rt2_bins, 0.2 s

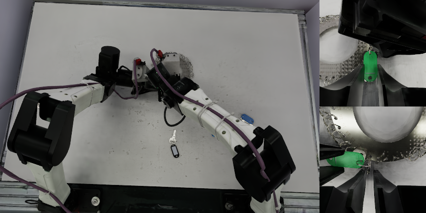R 381 -9 23, 47 4 -88, 9 -100 0, 11. L 404 36 38, 0 -97 -25, -100 -1 2, 21. Camera 158 17 767, 22 0 -97, 4 -100 1

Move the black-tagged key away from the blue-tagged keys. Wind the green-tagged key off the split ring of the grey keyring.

0 129 129 129 126 132 128 223 130 127 129 128 128 128 255
